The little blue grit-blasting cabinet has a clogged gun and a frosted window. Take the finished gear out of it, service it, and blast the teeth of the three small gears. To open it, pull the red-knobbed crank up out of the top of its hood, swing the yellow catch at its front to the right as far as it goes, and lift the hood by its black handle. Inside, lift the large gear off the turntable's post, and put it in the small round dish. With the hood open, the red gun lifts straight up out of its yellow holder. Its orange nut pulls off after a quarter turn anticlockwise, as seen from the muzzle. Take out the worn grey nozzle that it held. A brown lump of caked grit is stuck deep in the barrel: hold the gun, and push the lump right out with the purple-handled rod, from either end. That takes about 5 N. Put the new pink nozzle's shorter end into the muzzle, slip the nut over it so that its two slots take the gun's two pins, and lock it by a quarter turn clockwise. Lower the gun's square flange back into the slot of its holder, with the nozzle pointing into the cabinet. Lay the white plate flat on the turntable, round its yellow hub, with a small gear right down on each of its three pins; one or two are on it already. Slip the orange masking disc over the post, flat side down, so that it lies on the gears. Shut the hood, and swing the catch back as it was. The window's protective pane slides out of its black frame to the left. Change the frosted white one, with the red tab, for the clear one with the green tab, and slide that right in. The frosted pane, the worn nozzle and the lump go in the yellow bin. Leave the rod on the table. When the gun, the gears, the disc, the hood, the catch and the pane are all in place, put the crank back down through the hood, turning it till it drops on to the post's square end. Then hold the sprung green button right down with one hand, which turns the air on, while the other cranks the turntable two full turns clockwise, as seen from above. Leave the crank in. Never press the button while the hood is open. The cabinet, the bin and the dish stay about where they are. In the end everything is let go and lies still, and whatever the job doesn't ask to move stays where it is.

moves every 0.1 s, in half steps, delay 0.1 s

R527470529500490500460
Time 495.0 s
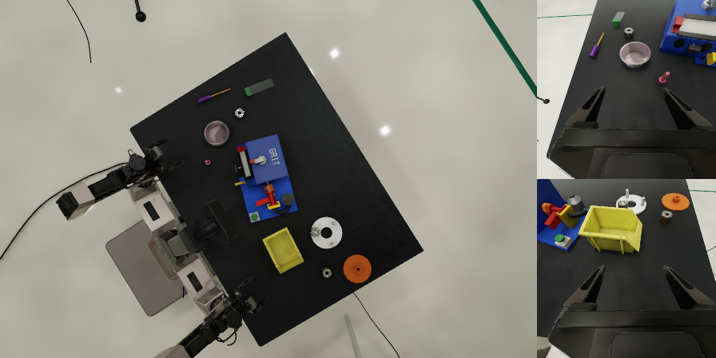C586 R490835161568551553560503420101 L402833302573547551555505417101

R553442555500480500460
R555444570499476502460
R540466572500476504470
R540476561496484502482
R526484545499488502493
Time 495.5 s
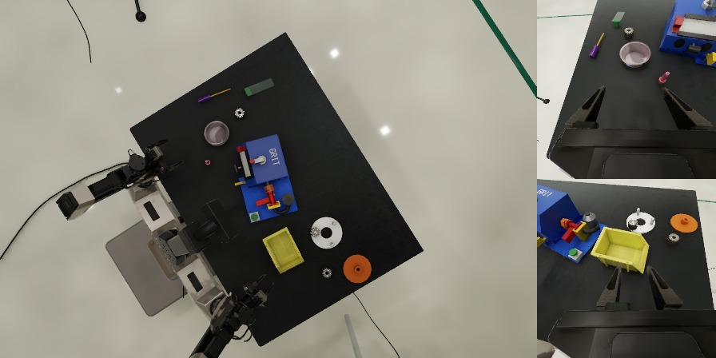C586 R500825173561550562570504428043 L402833302573547551555505417101

R520488551500488500500
R517486563498486499500
R515484581500482500500
R501492569502480504500
R505498560497490501500
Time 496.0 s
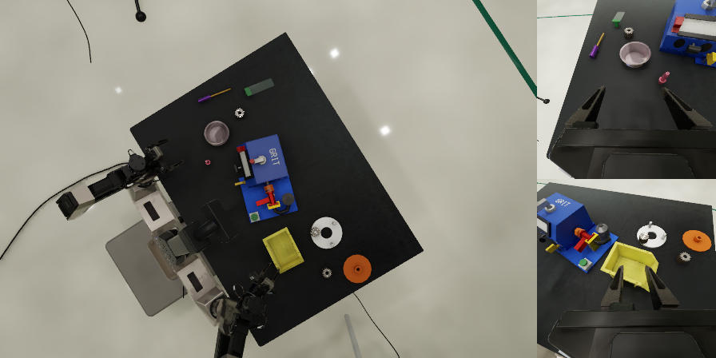C586 R504820187554549569577504437039 L402833302573547551555505417101

R502496565499490497500
R491494586503482499500
R496502559498490499500
R491502558498490499500
R488500568498490499500
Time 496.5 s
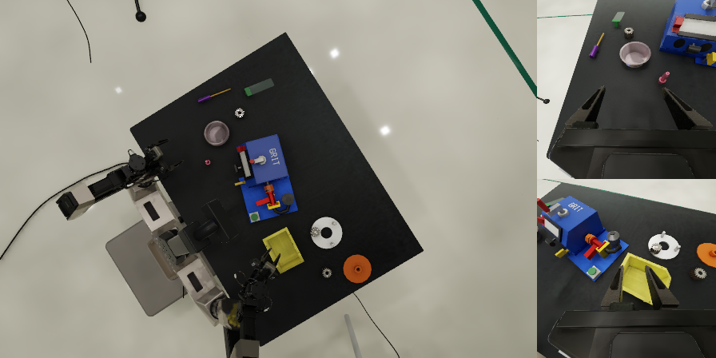C586 R505819201549549572582503442039 L402833302573547551555505417101

R484500582500488500500
R485506561498490499500
R483508558498490499500
R480506565501490498500
R477506578501490498500
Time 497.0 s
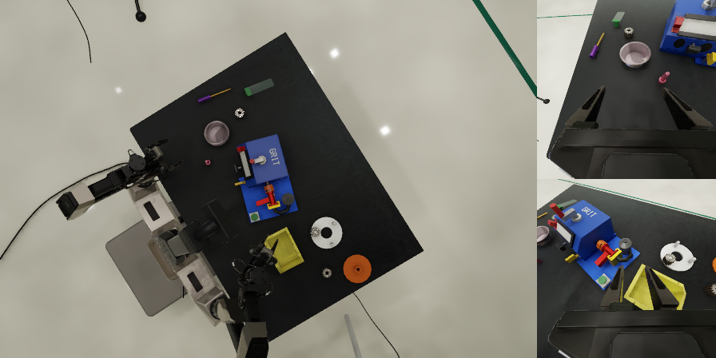C586 R502819215544547576585503448039 L402833302573547551555505417101

R478512557498492499500
R478510557498492499500
R477508566499490497500
R474506578501490498500
R478512557498492499500
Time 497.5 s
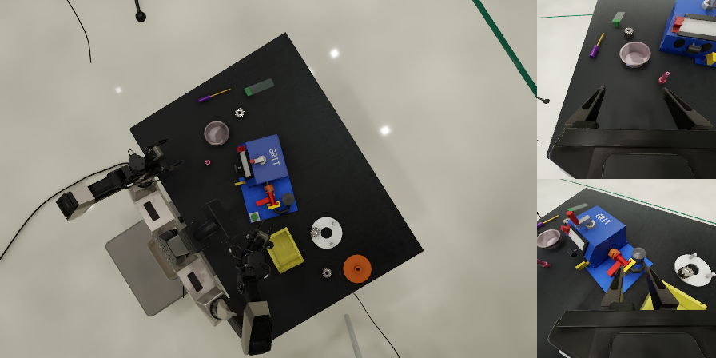C586 R497819230540546579589503454039 L402833302573547551555505417101

R478510557499492497500
R477506566501490498500
R473506577503490499500
R478510557499492497500
R478510557499492497500
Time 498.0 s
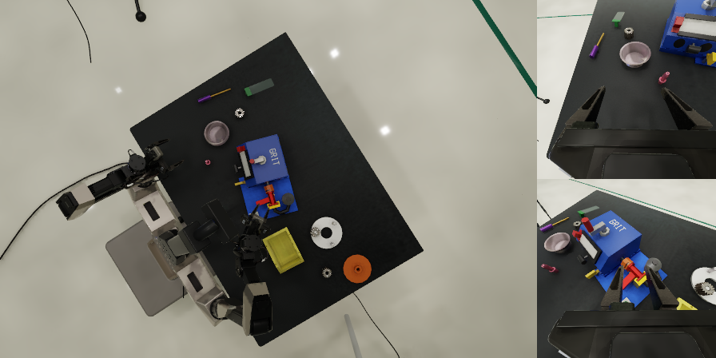C586 R493820244536545582591503459039 L402833302573547551555505417101

R476508565501490498500
R473506577501490498500
R476512556498492499500
R476512556498492499500
R474510564501490498500
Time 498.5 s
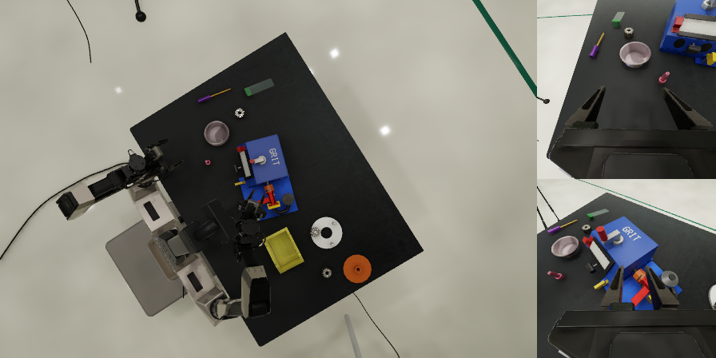C586 R488822259531545584593502464039 L402833302573547551555505417101

R473504573504490498500
R476512556499492497500
R480512547498494499500
R482508543498494499500
R484504540501494498500
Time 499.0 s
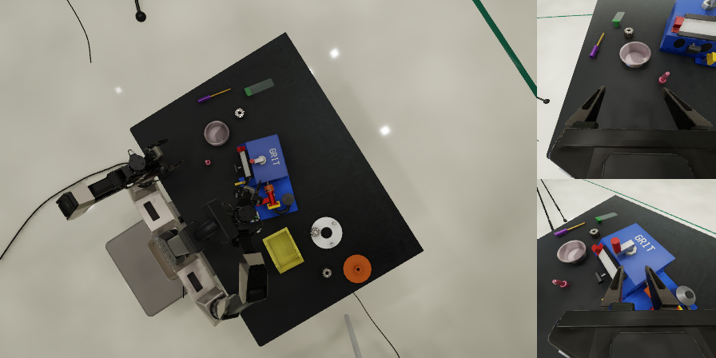C586 R484822272527543586595501469039 L402833302573547551555505417101

R484506533501494498500
R486506526
R488504523500496500500
R490504520
R492504516499496497500
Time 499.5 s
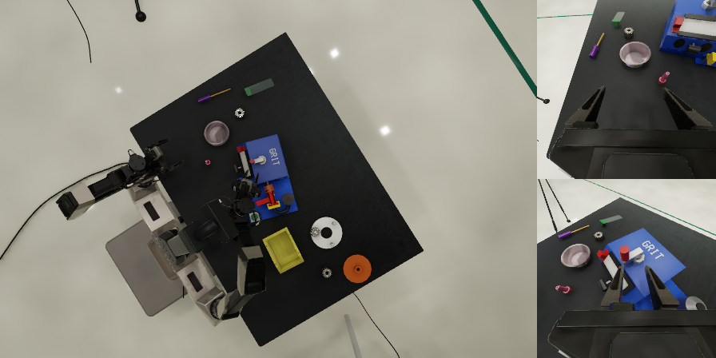C586 R482823278525542587596501472039 L402833302573547551555505417101

R492504516
R489502517
R491502514500496500500
R493502507
hold
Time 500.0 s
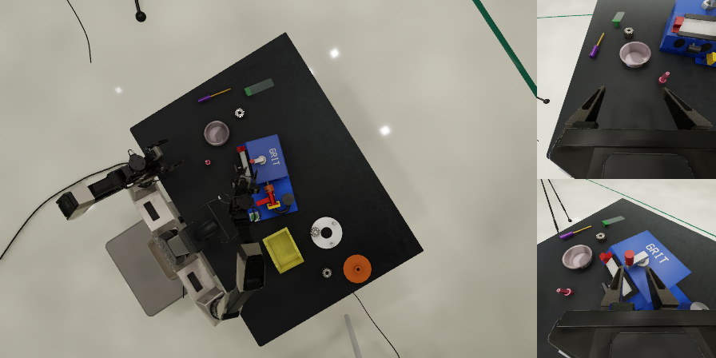C586 R480823282524542587596501474039 L402833302573547551555505417101

hold
hold
R502510515
R505516527
R505520529
R507522523
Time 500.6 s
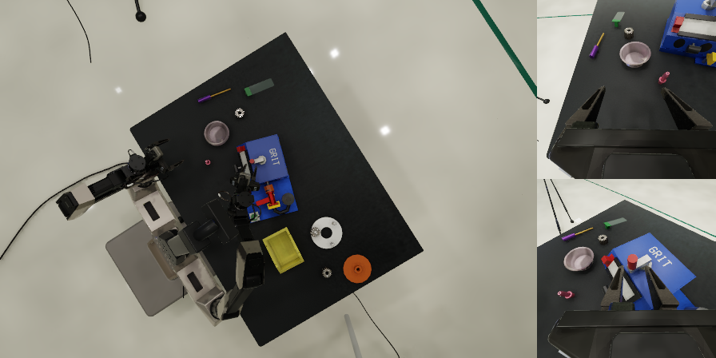C586 R480824285523542588597501475039 L402833302573547551555505417101

R507516519
R507512516
R508512514
R506512513
R506512513
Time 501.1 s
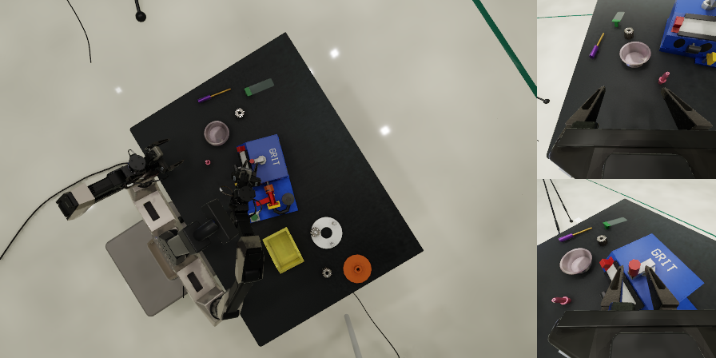C586 R481826289523542588597501475039 L402833302573547551555505417101

R505510510
R506508506
R503506502
R504504500
R504502500
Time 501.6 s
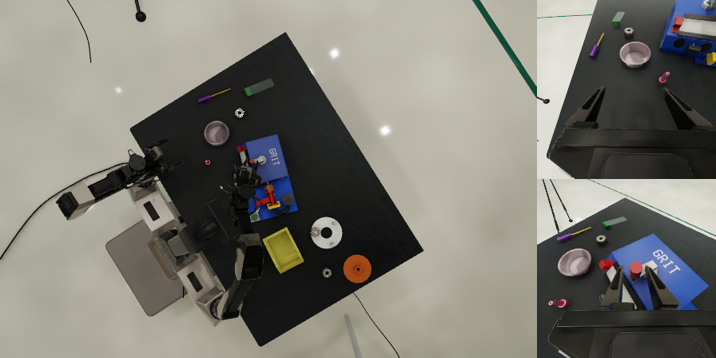C586 R481827291523542588597501475039 L402833302573547551555505417101

R504502500
R504502500
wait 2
R500502500500498500462
R500500500500498500462
R501500498500500500476
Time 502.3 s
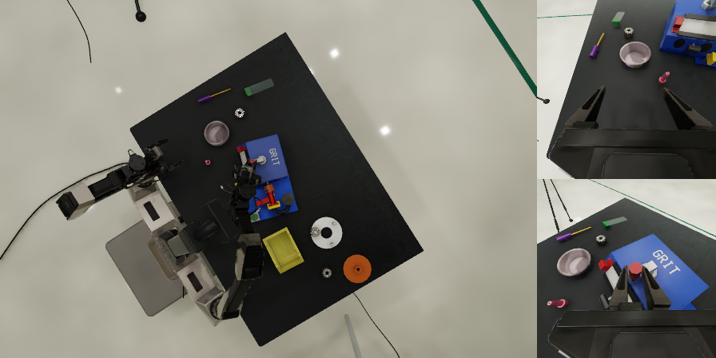C586 R481828291522542588597501475022 L402833302573547551555505417101

R498500499500500500482
R498500499500500500482
R497498501500500500482
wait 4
R500500512
R498502525
R500502533
R504502535
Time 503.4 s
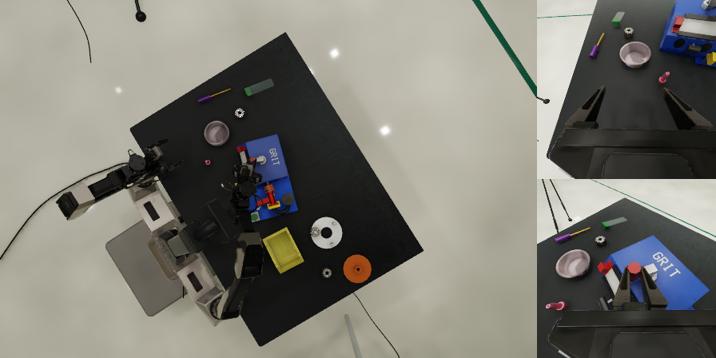C586 R482827293523543588597500475019 L402833302573547551555505417101

R509502534
R512502534
R519502531
R522502528
R515502517
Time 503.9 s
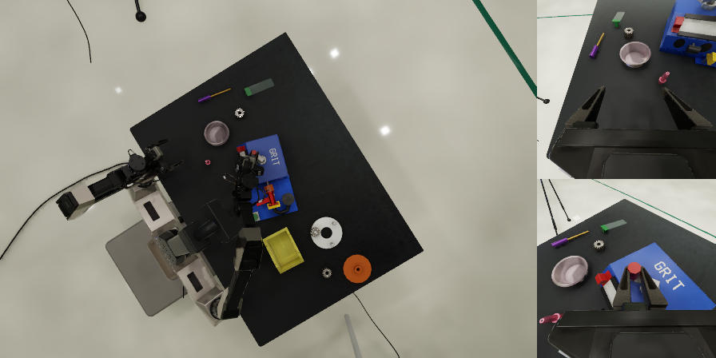C586 R484828300523543587597500475019 L402833302573547551555505417101

R516502512
R517502511
R521502511
R516502508
R515502507
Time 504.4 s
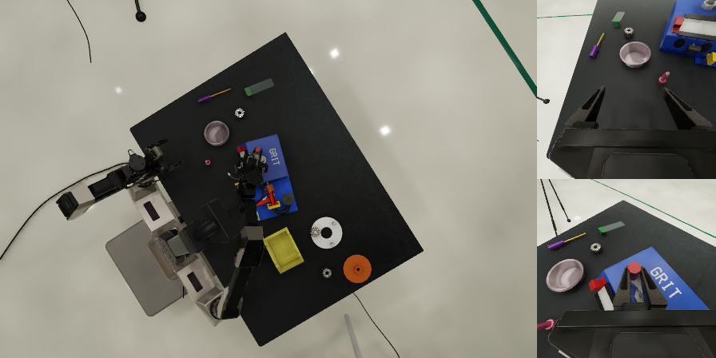C586 R488828303522543587597500475019 L402833302573547551555505417101

R516502505
R519500503
R521502504
R519502503
R517502503
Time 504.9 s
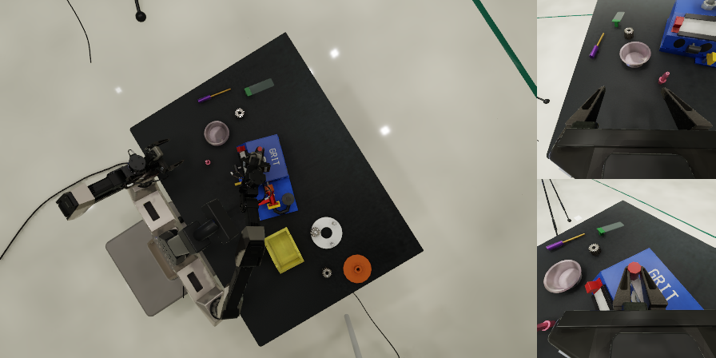C586 R490828303522543588597501476019 L402833302573547551555505417101

R511502502
R511502502
R511500502
R511502502
R509502501
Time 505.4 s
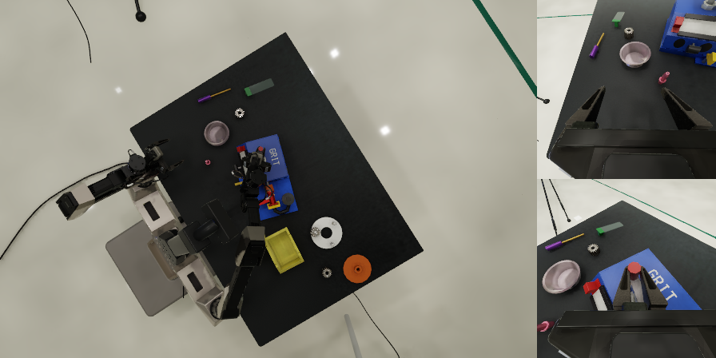C586 R490828303522543588597501476019 L402833302573547551555505417101

R506500502
hold
hold
R502502501500500500521
R502502501500500500521
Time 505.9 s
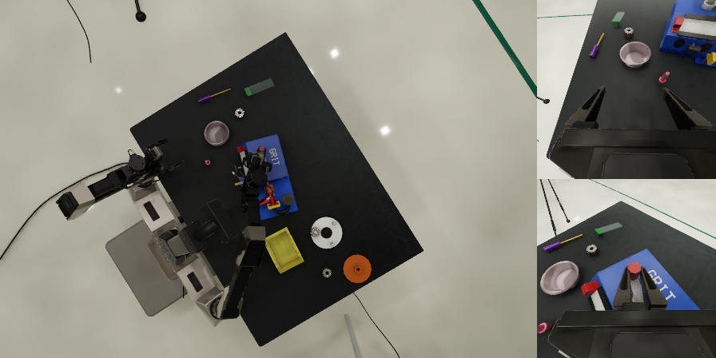C586 R491828303522543588597501475020 L402833302573547551555505417101

R500502500500500500517
R491496499
R491494499
R496496500
R494498498
R496498500
R496498500
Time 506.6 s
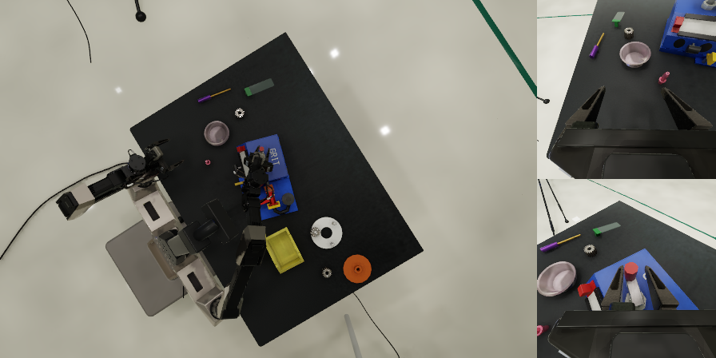C586 R492829304523543587597500474038 L402833302573547551555505417101

hold
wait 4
R495482485
R491462469
R494452461504496500500
R502450459507492500500
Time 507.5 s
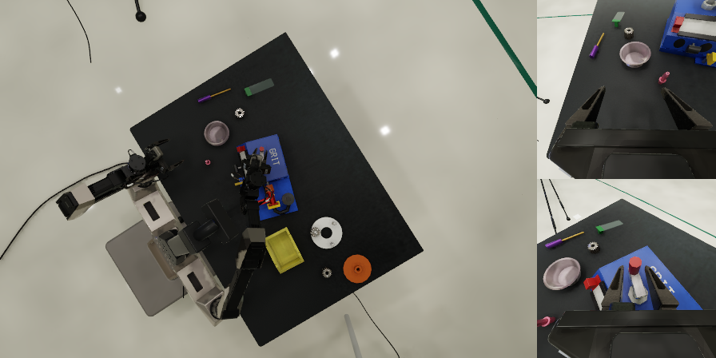C586 R490826300521543588597500476038 L402833302573547551555505417101

R508480450511484498500
R508504450513480499500
R517516459506490499500
R515520472504494498500
R507520481506492499500
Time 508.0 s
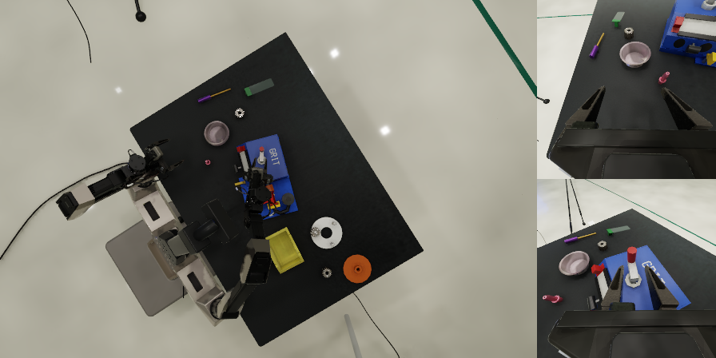C586 R489823291509536593599501489038 L402833302573547551555505417101

R510528480503494499500
R511522483
R509516486501498498500
R509512489503496499500
R512514489
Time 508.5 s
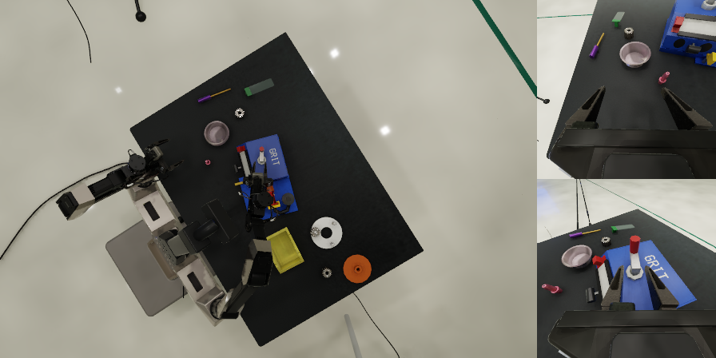C586 R489827288504533594600501496038 L402833302573547551555505417101

R512516489501498498500
R508514491
R509510494
R508504498
R508502498
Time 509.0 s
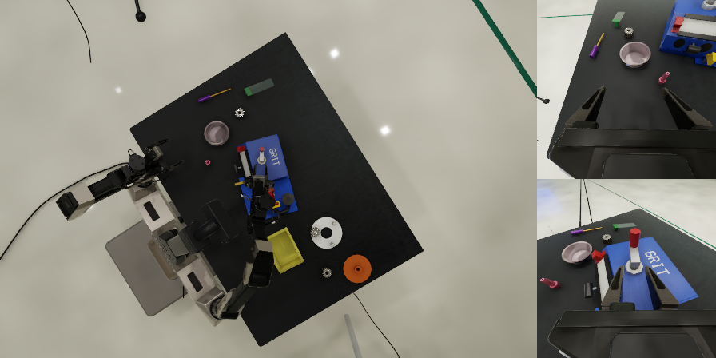C586 R489830286502532595600501498038 L402833302573547551555505417101

R508502498
R508502498
R506502499
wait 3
R503506518503500499500
R504508531
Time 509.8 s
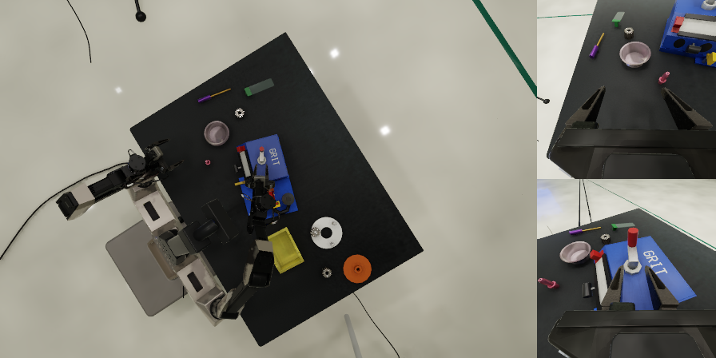C586 R490830286502532595600501497038 L402833302573547551555505417101

R501514536
R498518529497498501500
R498516525
R499510521
R500510519
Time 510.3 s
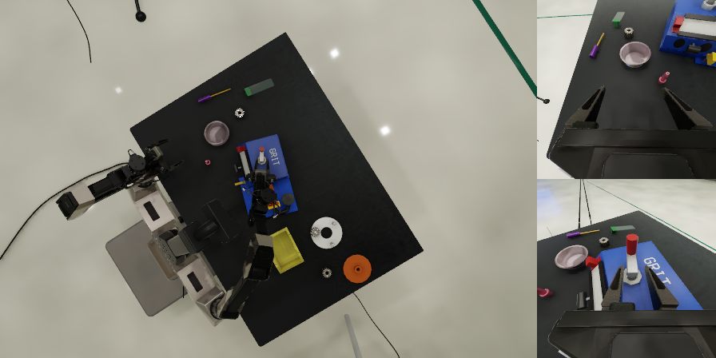C586 R491831292502531595600501497038 L402833302573547551555505417101

R498510518
R498510518
R498510515500498500500
R498508511
R497506505
